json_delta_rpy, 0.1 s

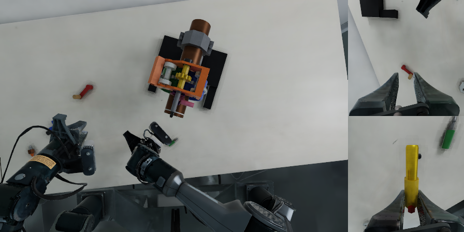R 201 101 67, -2 16 -99, -78 -62 -9, 20. L 284 242 213, 50 -11 -86, -83 19 -52, 28. Camera 296 -17 696, 2 1 -100, -5 -100 -1

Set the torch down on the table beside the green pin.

{"right": {"position": {"x": 2.4, "y": -0.9, "z": -6.2}, "rotation": {"roll": -1.0, "pitch": 0.3, "yaw": -0.1}, "grip": 0.00}}
